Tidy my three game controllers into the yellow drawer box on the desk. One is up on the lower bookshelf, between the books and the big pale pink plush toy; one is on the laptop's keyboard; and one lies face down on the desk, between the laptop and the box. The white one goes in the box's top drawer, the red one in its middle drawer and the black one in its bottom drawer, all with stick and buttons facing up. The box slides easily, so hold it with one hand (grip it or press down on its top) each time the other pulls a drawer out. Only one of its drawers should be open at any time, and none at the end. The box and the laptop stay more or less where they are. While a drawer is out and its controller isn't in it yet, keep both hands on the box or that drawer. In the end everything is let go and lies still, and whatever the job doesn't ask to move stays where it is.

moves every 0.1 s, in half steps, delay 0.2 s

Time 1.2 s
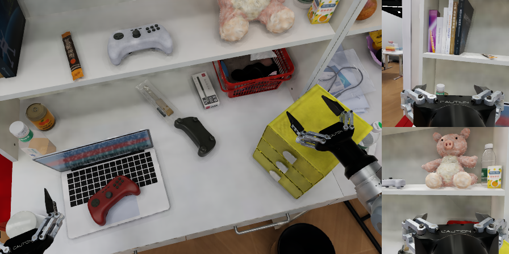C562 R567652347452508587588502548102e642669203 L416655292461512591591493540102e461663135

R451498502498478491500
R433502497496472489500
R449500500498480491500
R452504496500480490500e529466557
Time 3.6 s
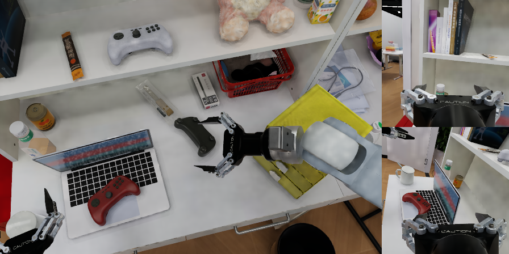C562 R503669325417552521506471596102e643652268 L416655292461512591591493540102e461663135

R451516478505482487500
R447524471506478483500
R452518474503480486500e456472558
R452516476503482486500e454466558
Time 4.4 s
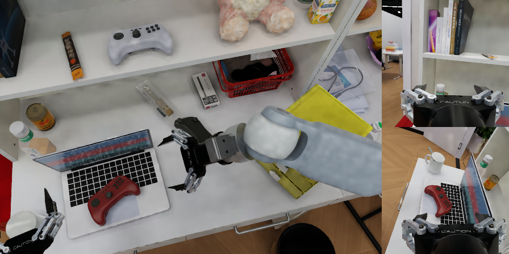C562 R483678313428570502472469591102e624645291 L416655292461512591591493540102e461663135

R452518476505480487500e436460546
R456528485505486487500e441462539
R453540489506486483500
R446544483506484483500
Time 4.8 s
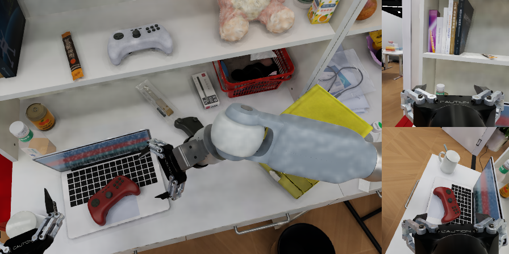C562 R473682307436577494457470585102e610640299 L416655292461512591591493540102e461663135

R452550496505492487495
R461554502504498489495
R470552506504500491495
R475542503504498493500e462488509
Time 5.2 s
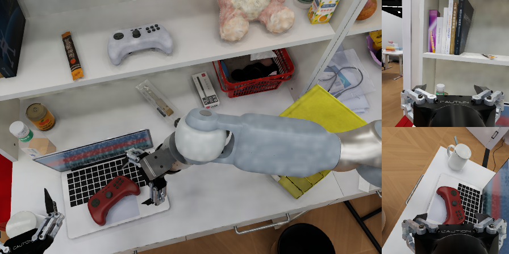C562 R464691305445583492447472580101e596637305 L416655292461512591591493540102e461663135

R485524503e478482508
R491518506
R490520508502502498500
R489524504
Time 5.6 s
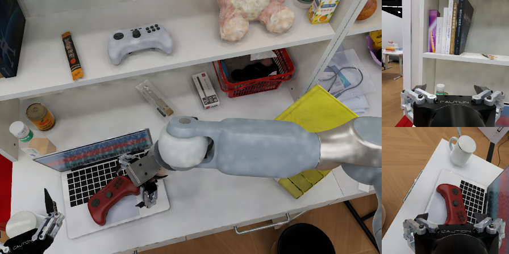C562 R459699305448585493445473579099e589636306 L416655292461512591591493540102e461663135

R491522502501500496500e483490505
R493518503e484482507
R493512507
R493512507502502498500
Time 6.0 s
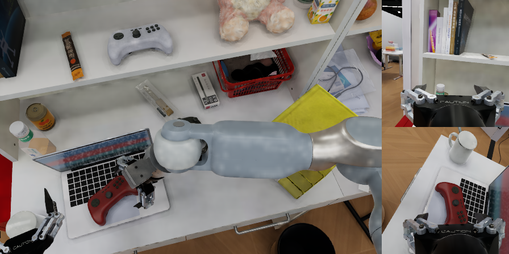C562 R457703306449586494445473579099e587636306 L416655292461512591591493540102e461663135

R493512505
R494512501
R498508502e493488505
Re495484505
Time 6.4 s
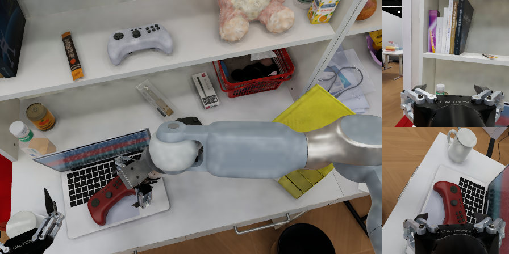C562 R456705306450587496446473579099e585634307 L416655292461512591591493540102e461663135

R501500504
hold
hold
hold
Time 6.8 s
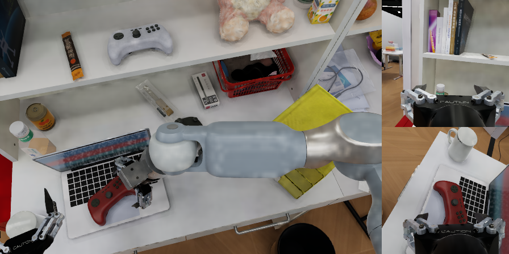C562 R456706306450587495446473579099e584633307 L416655292461512591591493540102e461663135

hold
R483518505500496498500
R464538509500494498500
R457554510500494500495
R460564508500494500505
R474550507
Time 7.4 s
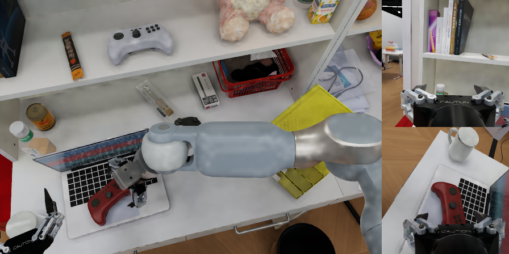C562 R451710307450587494443472577098e579634307 L416655292461512591591493540102e461663135

R481542502
R481544502
R482548496
R484544497
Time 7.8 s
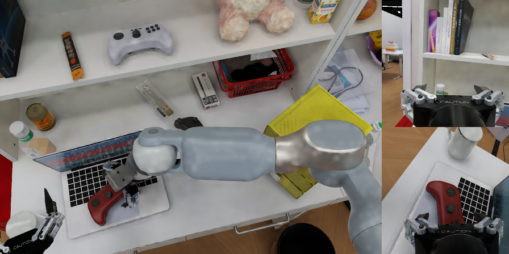C562 R445719308450587493441472576096e572638305 L416655292461512591591493540102e461663135

R492526500500500498490
R498512498
R500502500500500500460
R502502500500500500460
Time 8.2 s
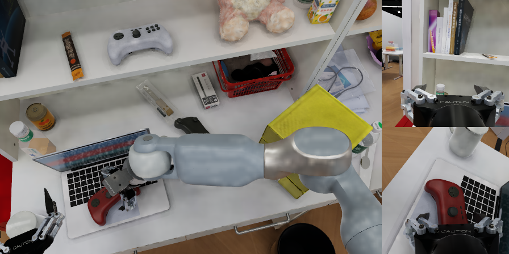C562 R442725308451587493441473576091e568641303 L416655292461512591591493540102e461663135

R502502500500500500460
R502502500500500500460
R502502500500500500460
R502502500500500500460
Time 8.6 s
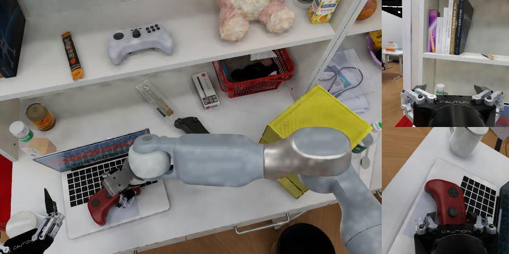C562 R442725308451587493441472576068e568641303 L416655292461512591591493540102e461663135

R509476496
R518452493
R516430493
R514426491
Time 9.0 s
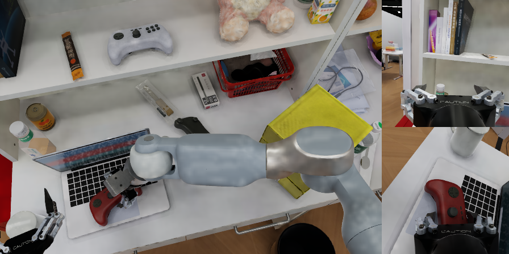C562 R444724307451587493441473576068e570640304 L416655292461512591591493540102e461663135

R507454493
R499478496
R496494497
R498496500
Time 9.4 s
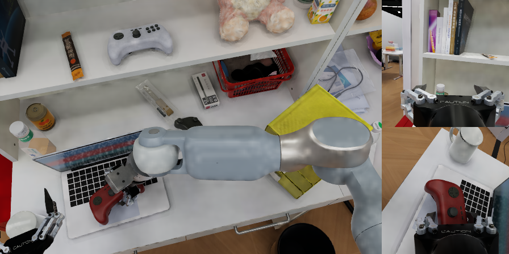C562 R447714306451587493441473576068e574636306 L416655292461512591591493540102e461663135

R498496500
R498496500
R498496500
R498496500
R515470499
R533446500
R524454505
R527458506500504500490 L515504507500506500500
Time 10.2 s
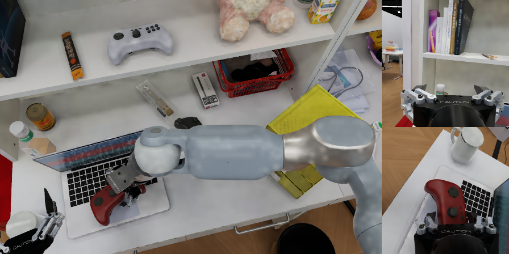C562 R449711306451587493441473576068e576634306 L416655292461512591591493540102e461663135

R540454504500508500490 L528508512498514502500
R548442514502508502490 L534512515496518501500
R527462506e531462506 L519508508498510502500
R530466512500508500490e531460506 L524510511498512502500
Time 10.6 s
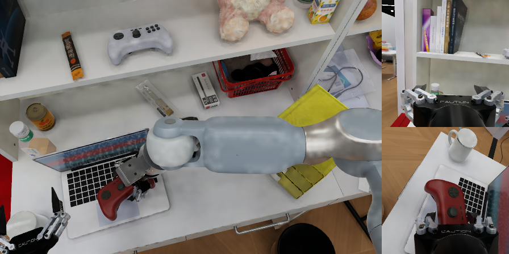C562 R457702308451587495444473578068e584630308 L420656294467512593594494534102e459662134

R547464522502514498490 L543514519496520501500
R557458530502518500490 L549516522496524501500
R532470515500510502490 L530512512498514500500
R533474519502512500490 L528514512496514501500
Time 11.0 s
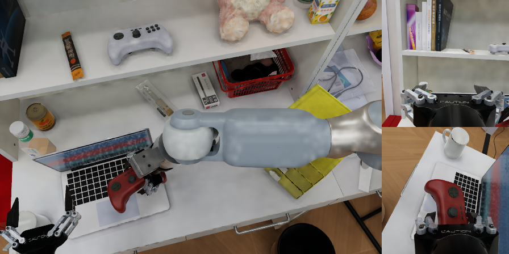C562 R465695311451587499451473583068e593623308 L427658297478514597597496523102e455660134

R546472524500518500490e535394501 L543514519496520501500
R563464541505520497490 L549516522496524501500
R541480529505512497490 L530510514498516500500
R538480522502514498490e524442491 L528510514498514502500
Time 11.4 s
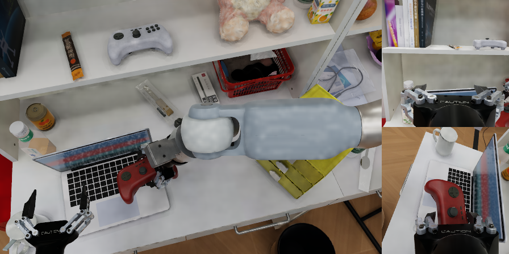C562 R473688315450586504461473588068e601610308 L435660300490516598599497510102e449658135

R548474524500520500490e532426484 L541512518498520502500
R561464541502522498490 L551516522496524501500
R540480524502512498490 L528512514498514502500
R540480522502514498490e524454482 L534512513498514502500
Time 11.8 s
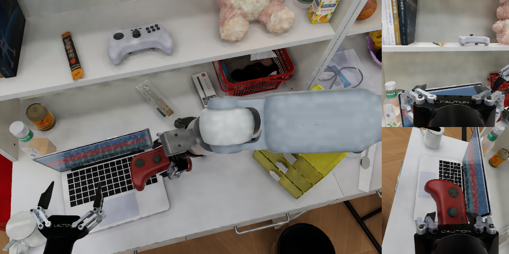C562 R482683321451587510472473592068e607597306 L443662303504518598600497497102e443657138

R551474522500518500490e529438475 L550516516496520501500
R562464537502522500490 L559518522496524501500
R540480524502514498490 L536512513498516502500
R541484518502514498490e519458477 L540514512496514501500
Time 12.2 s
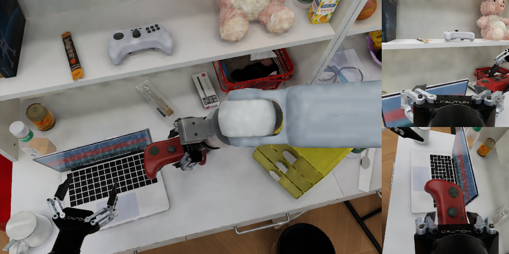C562 R492678326453587516484473595068e613587301 L452665307516520597599498484102e436657143

R553478519500520500490e525446468 L556518515496518501500
R567470530502524498490 L570520518496522501500
R543482521502514498490 L543516511498514502500
R542486515500514500490e520466473 L544516507498512502494
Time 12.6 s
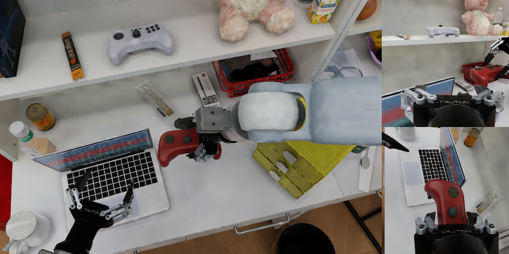C562 R501674330456587522496473596068e619579296 L462668310527523593596498472102e429657149

R558484518500522500490e526456464 L557522509498514502494
R572476527502526498490 L571524512496516501495
R544486513502514498490 L544516507496510501500
R543488511500514500490e516468471 L544514505498508502494
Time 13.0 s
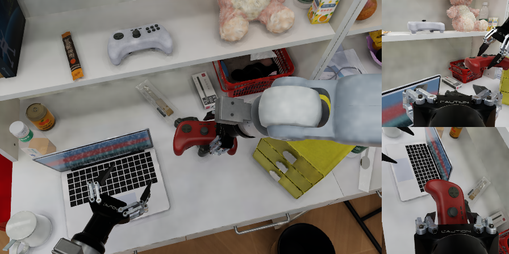C562 R512670334459587528510473596068e625572290 L473672312536525590593499463097e425659155

R559488512500522500490e520464461 L558520508498510502494
R575482521502526498490 L572524506498512502500
R545492509500514498490 L542514504498506502500
R544492507500514500490e510472471 L544514503498506500495
